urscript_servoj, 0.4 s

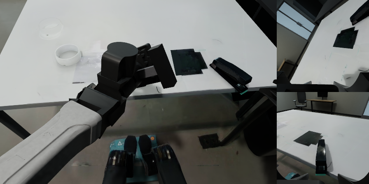R joints -24 109 84 -4 -57 -26, 507 -325 83, 77 58 -26, 61 -79 2, 68. L joints -20 92 71 4 0 52, 485 107 145, 90 -34 -27, -42 -50 -76, 50. Camera 100 67 521, 59 5 -80, 13 -99 3
servoj([-0.4141, 1.9046, 1.4705, -0.0638, -0.9995, -0.4508]) # right
rq_move(21) # right
servoj([-0.3578, 1.5978, 1.2426, 0.0746, 0.0036, 0.9125]) # left
rq_move(83) # left

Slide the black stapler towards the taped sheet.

servoj([-0.4179, 1.9386, 1.4515, -0.0520, -1.0273, -0.4597]) # right
rq_move(20) # right
servoj([-0.3734, 1.8034, 1.2594, 0.2736, 0.1617, 1.2536]) # left
rq_move(81) # left
